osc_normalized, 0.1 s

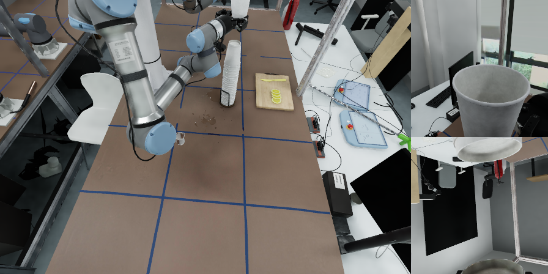R 501 -120 547, 58 81 -2, -81 58 9, 69. L 467 -91 587, 52 -77 -36, -83 -56 0, 88. Camera 409 -1123 1010, -3 57 -82, 100 7 2

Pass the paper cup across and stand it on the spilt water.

[0.000, 0.000, 0.000, 0.000, 0.000, 0.000, -0.58, -0.002, 0.002, 0.000, 0.000, 0.000, 0.000, -1.00]
